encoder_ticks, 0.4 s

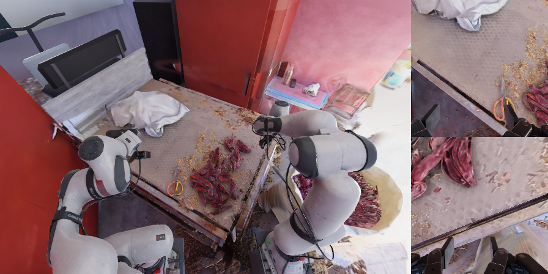R joints 10 12 -15 -126 4 137 -43, 548 -361 156, -1 0 -100, 56 -83 0, 53. L joints 8 -63 3 -163 -2 128 10, 354 360 401, 49 0 -87, 0 -100 0, 89. Camera -114 67 1093, 63 -4 -78, -7 -100 -1
2159,2187,1876,617,2096,3607,1561,53,2135,1329,2079,196,2020,3508,2159,89

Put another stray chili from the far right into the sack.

2186,2363,1926,790,2130,3608,1613,53,2135,1329,2079,196,2020,3508,2159,89
